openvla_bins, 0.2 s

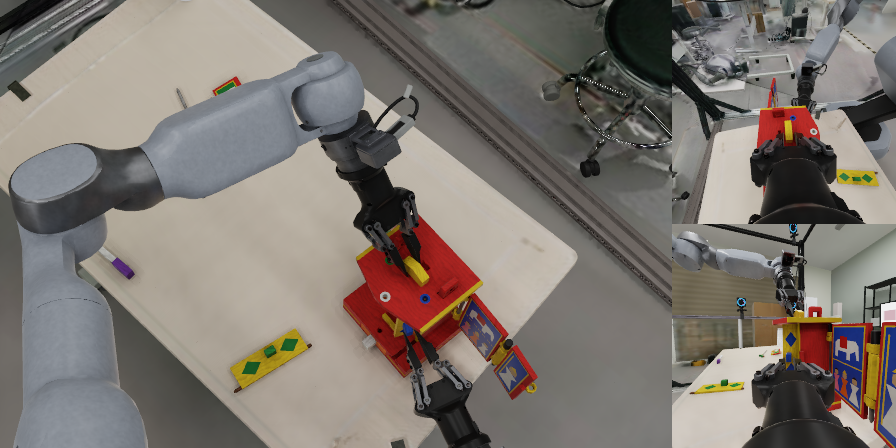R 115 170 1268, -41 -84 36, 91 -37 18, 16. L 108 62 1209, 40 79 46, -78 56 -27, 23. Camera 1335, 0 -42 -91

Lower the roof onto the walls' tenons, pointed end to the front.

128 128 128 128 128 128 44 128 128 128 127 129 127 67
